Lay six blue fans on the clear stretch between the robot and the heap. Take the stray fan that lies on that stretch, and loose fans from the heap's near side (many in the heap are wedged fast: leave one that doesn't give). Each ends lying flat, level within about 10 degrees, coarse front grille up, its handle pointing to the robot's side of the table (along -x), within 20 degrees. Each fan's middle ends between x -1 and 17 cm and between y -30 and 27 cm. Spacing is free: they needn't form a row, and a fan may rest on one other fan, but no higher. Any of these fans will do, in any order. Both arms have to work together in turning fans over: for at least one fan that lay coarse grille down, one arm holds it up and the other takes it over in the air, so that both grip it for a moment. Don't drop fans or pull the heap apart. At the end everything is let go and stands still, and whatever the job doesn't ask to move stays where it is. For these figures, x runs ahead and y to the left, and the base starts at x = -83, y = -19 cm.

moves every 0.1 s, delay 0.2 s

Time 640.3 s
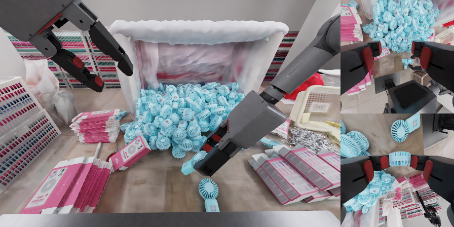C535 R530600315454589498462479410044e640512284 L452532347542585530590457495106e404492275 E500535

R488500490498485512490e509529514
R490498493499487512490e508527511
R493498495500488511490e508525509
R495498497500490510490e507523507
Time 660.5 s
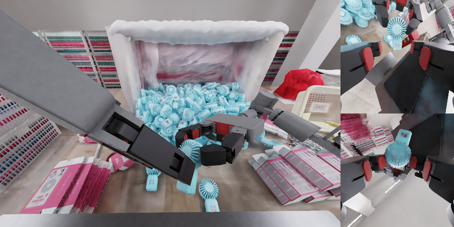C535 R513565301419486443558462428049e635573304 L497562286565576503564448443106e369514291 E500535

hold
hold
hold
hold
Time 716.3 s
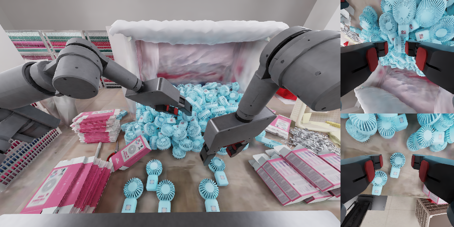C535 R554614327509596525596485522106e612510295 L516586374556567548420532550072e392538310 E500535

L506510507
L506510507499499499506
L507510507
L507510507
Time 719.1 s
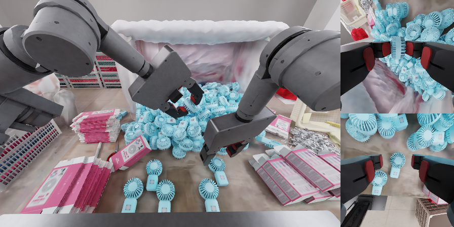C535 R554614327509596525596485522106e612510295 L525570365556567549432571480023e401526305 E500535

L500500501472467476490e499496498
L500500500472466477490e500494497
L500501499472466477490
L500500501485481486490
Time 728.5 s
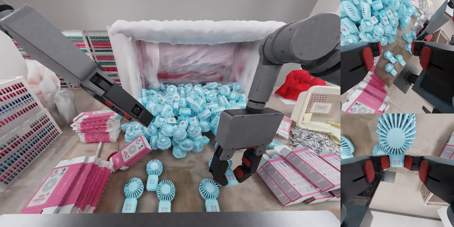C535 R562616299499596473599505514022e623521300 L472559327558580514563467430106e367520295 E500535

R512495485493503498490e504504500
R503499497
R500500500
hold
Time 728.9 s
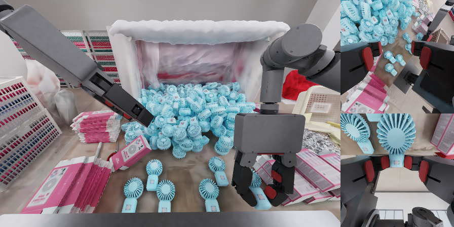C535 R573613285500588452600499500022e629525300 L472559327558580514563467430106e367520295 E500535

hold
R500506499
R500512499499500501490
R500514499
R500514499499500501490
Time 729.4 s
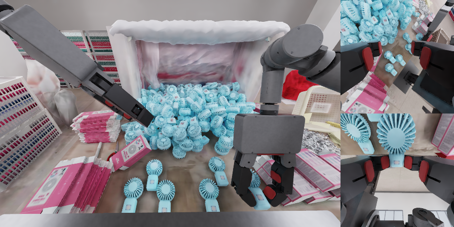C535 R573614285500588452600500500022e629526300 L472559327558580514563467430106e367520295 E500535

R500508500
R500508500499500501490
R500512500
R500515499499500501490
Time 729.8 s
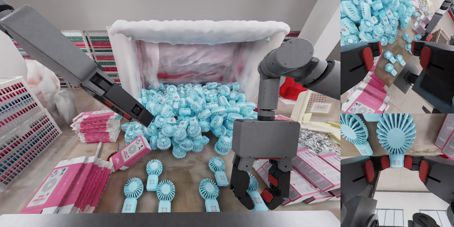C535 R573619285499587451600501500022e631529301 L472559327558580514563467430106e367520295 E500535

R501514499499500501490
R501508500
R500509500
R500513499
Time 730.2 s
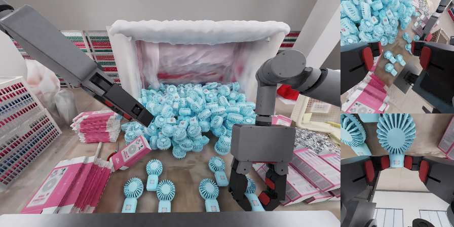C535 R573624285498586450600502499022e632532301 L472559327558580514563467430106e367520295 E500535

R500514499
R500510500
R500507500
R500508500
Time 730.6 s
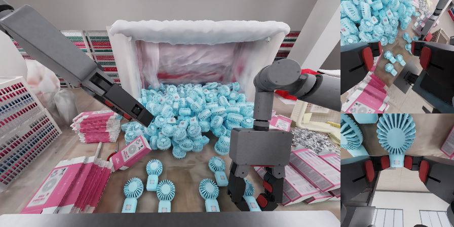C535 R573629284498586450600503499022e633534302 L472559327558580514563467430106e367520295 E500535

R500507500
R500504500
R500502500500500500540
R500501500499500500540
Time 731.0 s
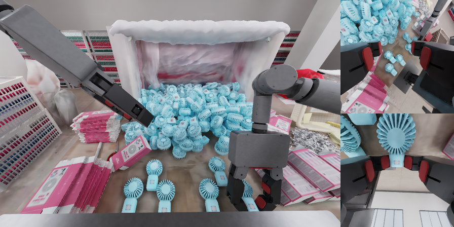C535 R573631284498586450600503499022e633535302 L472559327558580514563467430106e367520295 E500535

R500500500500500500540
R501500500500500500540
R500500500500500500540
R500500500500500500517
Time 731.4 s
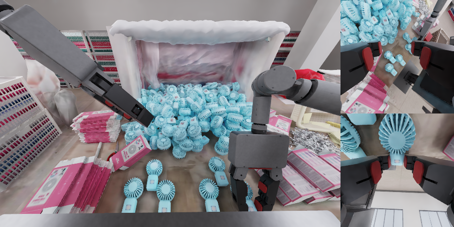C535 R573632284498586450600503500076e633535302 L472559327558580514563467430106e367520295 E500535

hold
hold
hold
hold
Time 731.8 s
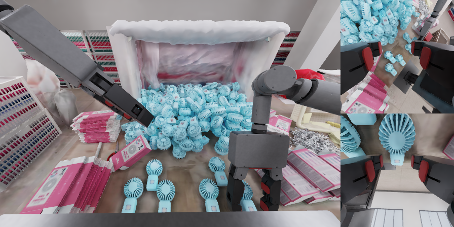C535 R573632284497586450600503500106e633535302 L472559327558580514563467430106e367520295 E500535

R501484500
R501468500
R501462500
R501462500
R500479500
R500495500
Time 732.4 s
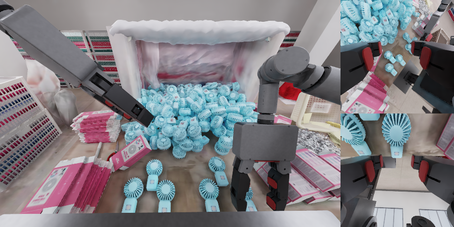C535 R574619284497586449600503500106e633530301 L472559327558580514563467430106e367520295 E500535

hold
hold
hold
hold
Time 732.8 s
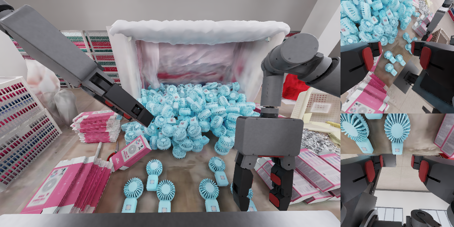C535 R574615284497586450600503500106e632528300 L472559327558580514563467430106e367520295 E500535

hold
hold
hold
hold
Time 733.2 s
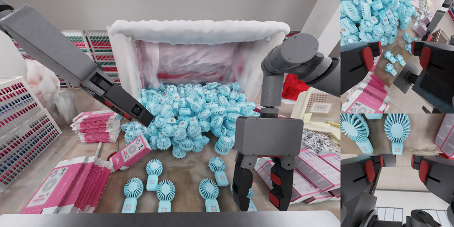C535 R574615284497586450600503500106e632528300 L472559327558580514563467430106e367520295 E500535

hold
hold
hold
hold
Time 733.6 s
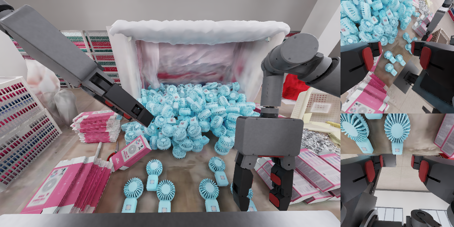C535 R574615284497586450600503500106e632528300 L472559327558580514563467430106e367520295 E500535

done
